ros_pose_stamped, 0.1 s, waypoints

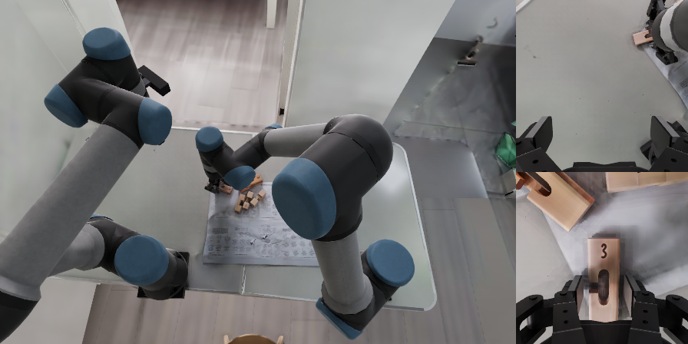R 311 158 22, 0 0 -100, -92 40 0, 38. L 322 318 321, 0 1 -100, -65 -76 -1, 85. Camera -170 16 1008, 47 1 -88, 1 -100 0
right_pose: {position: {x: 0.3114, y: 0.1584, z: 0.0223}, orientation: {x: -0.547, y: 0.837, z: 0.001, w: 0.001}}
right_gripper: {position: 0.0378}
left_pose: {position: {x: 0.3215, y: 0.3182, z: 0.3210}, orientation: {x: -0.937, y: 0.348, z: 0.002, w: 0.006}}
left_gripper: {position: 0.0849}

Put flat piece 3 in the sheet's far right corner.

right_pose: {position: {x: 0.3112, y: 0.1583, z: 0.0222}, orientation: {x: -0.545, y: 0.839, z: 0.004, w: -0.001}}
right_gripper: {position: 0.0000}
left_pose: {position: {x: 0.3214, y: 0.3182, z: 0.3208}, orientation: {x: -0.937, y: 0.348, z: 0.003, w: 0.006}}
